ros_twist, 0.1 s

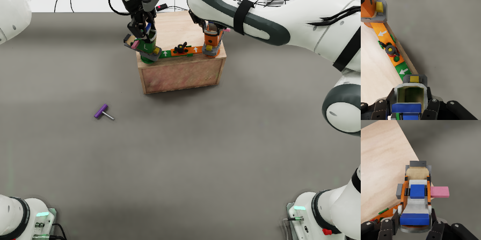R 578 -141 332, 7 -18 -98, -39 -91 14, 49. L 556 70 334, -19 -26 -95, -92 39 8, 49. Camera -60 -3 1028, 40 -3 -92, -3 -100 2

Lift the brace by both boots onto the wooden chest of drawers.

right_twist: {linear: {x: 0.002, y: 0.000, z: -0.011}, angular: {x: 0.00, y: 0.00, z: 0.00}}
right_gripper: {position: 0.009}
left_twist: {linear: {x: 0.004, y: -0.001, z: -0.016}, angular: {x: 0.00, y: -0.04, z: -0.01}}
left_gripper: {position: 0.009}
